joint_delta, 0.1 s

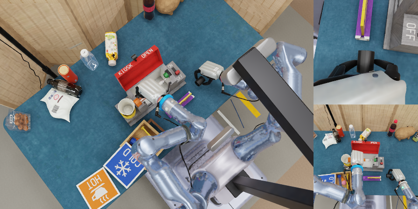R joints 42 -69 -7 -112 -48 66 -13, 349 -241 65, -5 42 -90, 99 11 -1, 34, tips -2 74 130, 0 129 137, -11 89 83, -29 88 79, -49 93 78. L joints -97 -90 -43 -103 -29 105 85, 438 26 235, 15 -1 -99, 99 -4 15, 21, tips 8 72 133, 10 118 139, 16 85 84, 33 86 78, 51 92 73. Camera 204 194 1292, 16 -15 -98, -66 -75 1

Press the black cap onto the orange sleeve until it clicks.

R532522516471545492484481t500500500i500500500r500500500 L500500500500500500500479t500500500i500500500r500500500l500500500
